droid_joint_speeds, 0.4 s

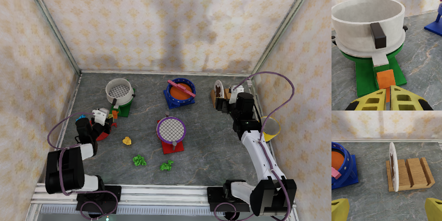R joints 1 72 55 -15 0 0, 398 -294 232, 85 2 -52, 2 -100 0, 72. L joints 16 84 20 40 33 16, 368 286 100, 86 -37 -35, -40 -92 0, 0. Camera -108 11 995, 50 -1 -87, 1 -100 2

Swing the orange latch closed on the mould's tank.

[0.00, 0.00, 0.00, 0.00, 0.00, 0.00, 0.21, -0.06, 0.21, 0.03, 0.18, -0.05, -0.02, 1.00]
